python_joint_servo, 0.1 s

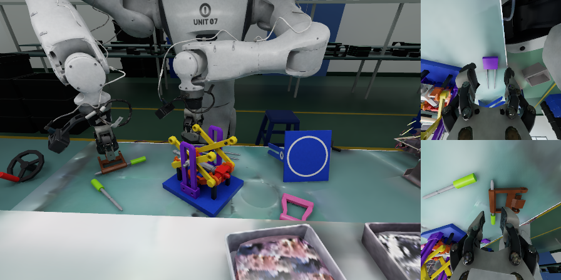R joints -138 53 109 -109 125 41 -11, 341 -283 62, -5 -3 -100, -83 -56 5, 34. L joints 14 -83 8 -106 26 -8 -85, 216 -37 58, -1 0 -100, -95 31 1, 58. Camera 844 18 394, -87 0 -49, 0 100 0
right.servo_j([-2.401, 0.925, 1.897, -1.901, 2.183, 0.712, -0.196])
right.gripper.move(0.034)
left.servo_j([0.246, -1.445, 0.143, -1.853, 0.454, -0.136, -1.482])
left.gripper.move(0.058)

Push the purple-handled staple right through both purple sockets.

right.gripper.move(0.033)
left.servo_j([0.266, -1.450, 0.172, -1.827, 0.493, -0.123, -1.456])
